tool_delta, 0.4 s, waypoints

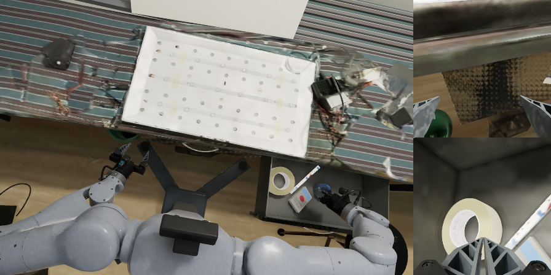R 563 1090 -21, -40 76 51, 86 50 -7, 0. L -188 1046 139, 33 57 75, 92 0 -40, 78. Camera 1015, 8 98 18, 100 -8 0

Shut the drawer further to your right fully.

R427439417488538482500 L500500500500500500501
